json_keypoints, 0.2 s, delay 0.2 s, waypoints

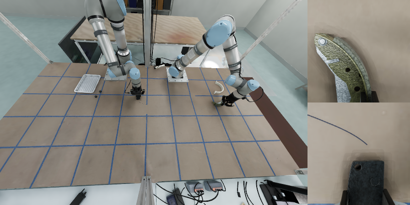R 331 -89 20, -1 0 -100, 1 -100 0, 40. L 443 773 35, 0 0 -100, 97 26 0, 9. Camera 866 9 805, -50 7 -86, 3 100 6
{"right": {"points": [332.2, -89.0, 139.7, 330.9, -59.1, 19.7, 331.6, -119.2, 19.7]}, "left": {"points": [443.5, 773.0, 155.5, 456.8, 776.5, 35.4, 429.3, 769.1, 35.6]}}

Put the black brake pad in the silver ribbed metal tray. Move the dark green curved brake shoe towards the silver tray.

{"right": {"points": [334.0, -89.2, 161.7, 333.3, -79.2, 41.7, 333.3, -99.2, 41.7]}, "left": {"points": [442.3, 773.1, 177.5, 452.7, 775.5, 57.5, 433.4, 770.2, 57.4]}}
